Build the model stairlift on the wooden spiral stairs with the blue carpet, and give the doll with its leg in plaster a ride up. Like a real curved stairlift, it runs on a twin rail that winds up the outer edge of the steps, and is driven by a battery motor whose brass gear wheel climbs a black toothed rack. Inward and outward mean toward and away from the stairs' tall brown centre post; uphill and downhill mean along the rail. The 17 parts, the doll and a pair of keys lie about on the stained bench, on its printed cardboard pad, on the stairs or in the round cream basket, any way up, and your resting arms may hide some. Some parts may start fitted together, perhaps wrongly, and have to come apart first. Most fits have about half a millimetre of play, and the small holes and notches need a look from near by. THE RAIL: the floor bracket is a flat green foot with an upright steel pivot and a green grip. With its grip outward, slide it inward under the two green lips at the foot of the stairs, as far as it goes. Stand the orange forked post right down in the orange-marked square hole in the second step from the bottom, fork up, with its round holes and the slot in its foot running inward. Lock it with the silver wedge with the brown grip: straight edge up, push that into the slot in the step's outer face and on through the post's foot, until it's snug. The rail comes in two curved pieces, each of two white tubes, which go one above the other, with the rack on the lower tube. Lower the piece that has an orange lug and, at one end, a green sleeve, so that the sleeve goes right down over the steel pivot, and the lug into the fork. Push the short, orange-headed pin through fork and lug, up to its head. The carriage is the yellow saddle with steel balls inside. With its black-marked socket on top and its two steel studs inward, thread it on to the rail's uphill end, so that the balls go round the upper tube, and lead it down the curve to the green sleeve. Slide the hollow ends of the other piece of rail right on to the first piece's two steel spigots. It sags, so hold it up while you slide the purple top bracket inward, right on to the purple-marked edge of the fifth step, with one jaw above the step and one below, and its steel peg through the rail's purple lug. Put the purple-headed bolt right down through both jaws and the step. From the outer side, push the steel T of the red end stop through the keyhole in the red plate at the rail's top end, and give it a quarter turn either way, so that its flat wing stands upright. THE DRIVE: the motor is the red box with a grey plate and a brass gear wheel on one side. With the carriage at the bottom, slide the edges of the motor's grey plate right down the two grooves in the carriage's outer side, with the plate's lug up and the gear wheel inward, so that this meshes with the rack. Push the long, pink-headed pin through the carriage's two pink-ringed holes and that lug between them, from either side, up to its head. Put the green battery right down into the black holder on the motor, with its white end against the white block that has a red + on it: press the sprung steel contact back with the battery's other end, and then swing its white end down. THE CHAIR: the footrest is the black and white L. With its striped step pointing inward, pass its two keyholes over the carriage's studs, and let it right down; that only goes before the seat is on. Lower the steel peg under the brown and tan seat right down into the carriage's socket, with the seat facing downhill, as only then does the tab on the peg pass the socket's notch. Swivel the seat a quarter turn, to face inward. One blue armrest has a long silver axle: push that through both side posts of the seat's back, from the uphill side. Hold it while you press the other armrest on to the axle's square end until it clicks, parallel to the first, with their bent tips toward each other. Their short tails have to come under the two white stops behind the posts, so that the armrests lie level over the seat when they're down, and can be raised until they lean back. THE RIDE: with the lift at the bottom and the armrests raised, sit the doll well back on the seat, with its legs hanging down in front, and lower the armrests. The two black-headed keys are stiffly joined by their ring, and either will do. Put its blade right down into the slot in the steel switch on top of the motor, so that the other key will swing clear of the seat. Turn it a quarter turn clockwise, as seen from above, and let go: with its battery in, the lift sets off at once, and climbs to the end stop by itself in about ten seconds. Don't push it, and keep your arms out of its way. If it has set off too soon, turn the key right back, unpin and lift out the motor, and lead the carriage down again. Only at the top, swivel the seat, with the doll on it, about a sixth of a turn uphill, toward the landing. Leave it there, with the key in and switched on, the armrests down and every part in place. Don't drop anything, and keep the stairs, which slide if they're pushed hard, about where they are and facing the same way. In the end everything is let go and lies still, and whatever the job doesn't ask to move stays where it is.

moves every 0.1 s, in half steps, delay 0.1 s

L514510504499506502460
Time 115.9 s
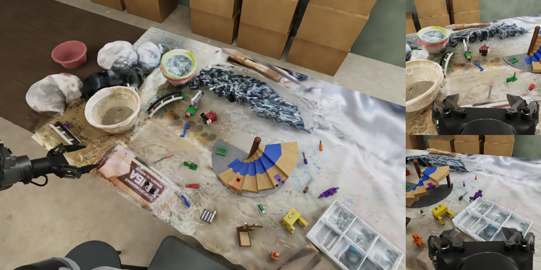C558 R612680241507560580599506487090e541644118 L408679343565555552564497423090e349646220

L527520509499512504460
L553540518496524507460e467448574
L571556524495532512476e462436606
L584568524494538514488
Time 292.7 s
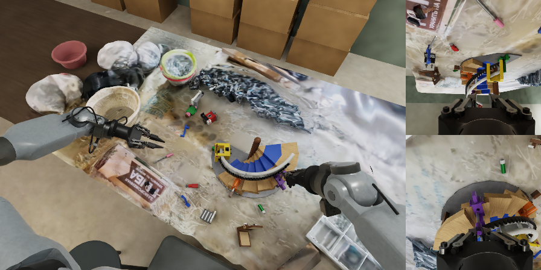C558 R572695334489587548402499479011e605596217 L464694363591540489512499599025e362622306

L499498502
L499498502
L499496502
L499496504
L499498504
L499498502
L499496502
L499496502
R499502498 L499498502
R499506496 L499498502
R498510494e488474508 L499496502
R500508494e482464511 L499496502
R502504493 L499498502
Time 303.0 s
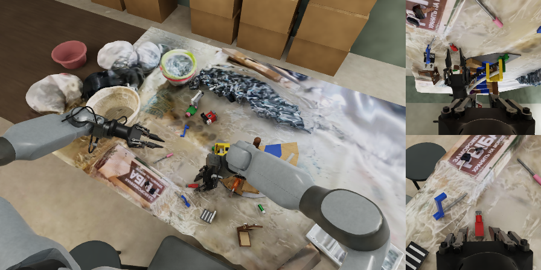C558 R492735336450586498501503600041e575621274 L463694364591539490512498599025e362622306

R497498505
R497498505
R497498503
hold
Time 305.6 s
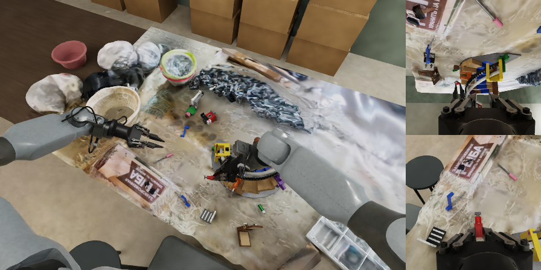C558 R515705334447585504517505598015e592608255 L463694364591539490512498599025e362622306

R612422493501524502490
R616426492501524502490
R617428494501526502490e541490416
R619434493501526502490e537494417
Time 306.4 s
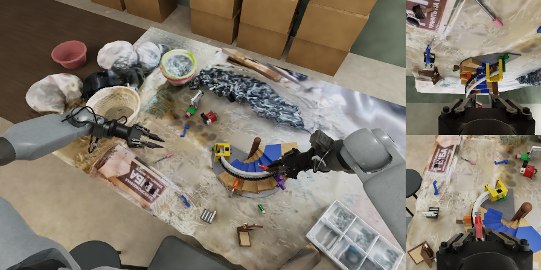C558 R556681332450584521547506588015e604603227 L463694364591539490512498599025e362622306

R612496508501528498490
R599524512499524496490
R592542516498522494490
R565548515496518495490
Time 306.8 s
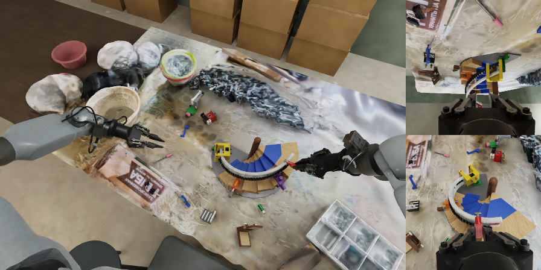C558 R578683335458585531564503577015e606604222 L463694364591539490512498599025e362622306

R545542512497514497490
R516524512498506499490e494492516
R497514511e491484519
R494504508
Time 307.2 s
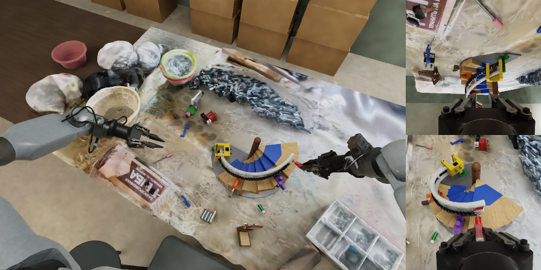C558 R583688337461586533568504573015e606605224 L463694364591539490512498599025e362622306

hold
hold
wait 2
R500500500502502499490
R501500502504502499490
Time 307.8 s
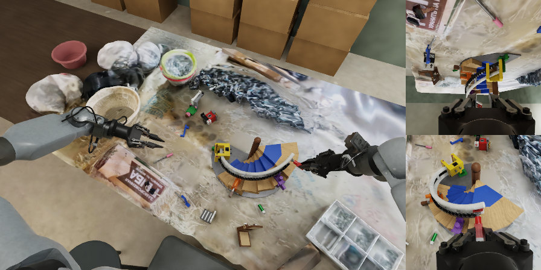C558 R583688338461586533568503573015e606603225 L463694364591539490512498599025e362622306

R496500501
R494498502
R493498504
R491498505e494484508
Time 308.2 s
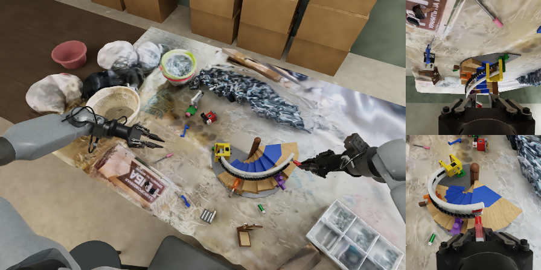C558 R583688338462586534569502572015e606603224 L463694364591539490512498599025e362622306

R491498507e492482508
R495500504
R497500503
hold
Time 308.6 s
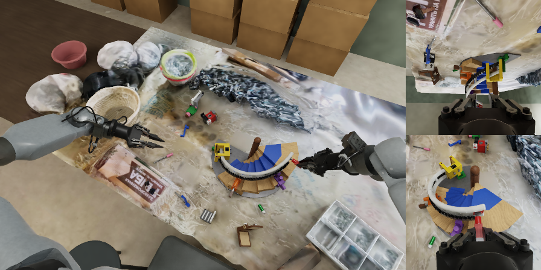C558 R581688340462586534569502572015e605601226 L463694364591539490512498599025e362622306

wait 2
R504500499498498501490
R508500500498494501490
R509502502
R506504500
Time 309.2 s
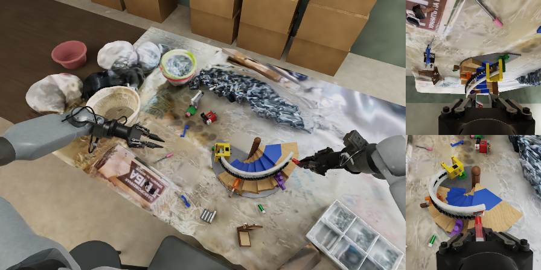C558 R582688340461586533567502574015e604601227 L463694364591539490512498599025e362622306

R501504498
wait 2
R498502501
R496504501
R495502504
R493502504501498502490
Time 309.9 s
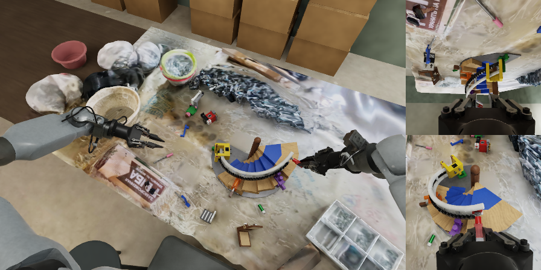C558 R582688340461586533567502574015e604601227 L463694364591539490512498599025e362622306

R493500506
R495500505
R495498504
R497498503
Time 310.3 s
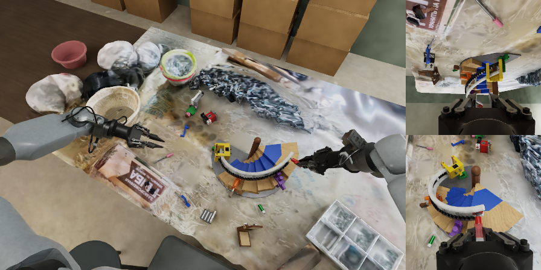C558 R581689340460586532566503575015e604602228 L463694364591539490512498599025e362622306

R497498503
R497498503
hold
hold
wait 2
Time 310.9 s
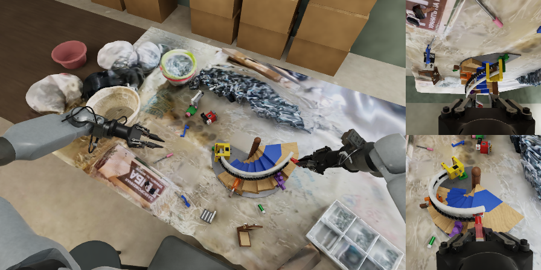C558 R581688341460586532566503575015e604602229 L463694364591539490512498599025e362622306

hold
R497500503
R495500504
R495500504
R495500504
R495500504
R497500503
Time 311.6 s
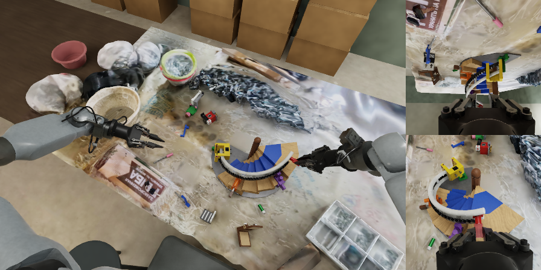C558 R580688342460586533566503575015e604602229 L463694364591539490512498599025e362622306

hold
hold
hold
R500498500507500494490
R501498502513498486490
